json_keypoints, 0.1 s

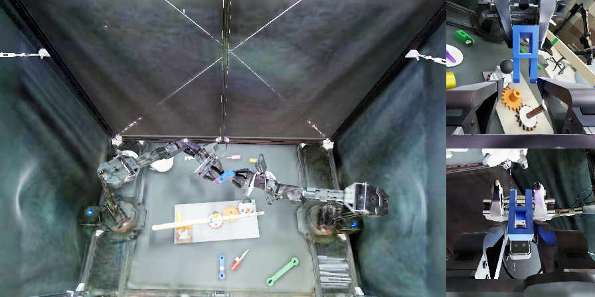R 146 -37 245, 37 92 -14, -76 39 52, 28. L 145 6 203, -59 -75 -30, -76 38 53, 43. Camera -232 12 1256, 45 -1 -90, 1 -100 2
{"right": {"points": [101.4, -146.8, 262.4, 163.7, -45.7, 232.9, 127.5, -27.4, 257.6]}, "left": {"points": [215.3, 96.3, 239.7, 120.7, 18.4, 219.9, 168.8, -5.7, 186.5]}}

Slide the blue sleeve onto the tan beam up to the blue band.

{"right": {"points": [102.8, -154.7, 265.7, 154.9, -49.5, 239.1, 139.5, -41.3, 248.9]}, "left": {"points": [223.2, 105.0, 241.5, 128.6, 26.7, 222.2, 177.5, 2.7, 187.8]}}
